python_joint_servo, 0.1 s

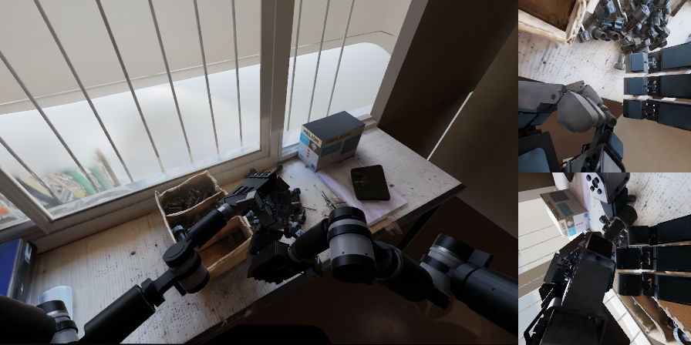R joints 137 -79 -139 -104 -134 -102 85, 424 -77 156, 99 -13 -2, -11 -91 41, 11, tips -112 -70 127, -101 -102 124, -64 -101 117, -43 -121 112. L joints -92 -82 -63 90 -123 4 -94, 440 -73 192, -40 -52 -76, 91 -17 -37, 33, tips -113 68 129, -101 104 130, -79 123 128, -55 142 121. Torso joints 10. Base. Camera 40 1 779, 71 0 -71, 0 -100 0
right.servo_j([2.389, -1.380, -2.433, -1.813, -2.330, -1.780, 1.475])
right.gripper.move(0.011)
right.move_thumb(-0.112, -0.070, 0.127)
right.move_index(-0.101, -0.102, 0.124)
right.move_middle(-0.064, -0.101, 0.117)
right.move_ring(-0.043, -0.121, 0.112)
left.servo_j([-1.601, -1.429, -1.101, 1.563, -2.139, 0.075, -1.638])
left.gripper.move(0.033)
left.move_thumb(-0.113, 0.068, 0.129)
left.move_index(-0.101, 0.104, 0.130)
left.move_middle(-0.079, 0.123, 0.128)
left.move_ring(-0.055, 0.142, 0.121)
torso.move(0.010)
base.move(0.000, 0.000, 0.000)

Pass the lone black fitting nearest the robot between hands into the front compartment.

right.gripper.move(0.010)
right.move_thumb(-0.113, -0.070, 0.127)
right.move_index(-0.102, -0.102, 0.124)
left.servo_j([-1.612, -1.422, -1.060, 1.566, -2.130, 0.125, -1.657])
left.gripper.move(0.032)
left.move_middle(-0.079, 0.124, 0.128)
left.move_ring(-0.055, 0.141, 0.121)
base.move(0.000, 0.000, -0.001)
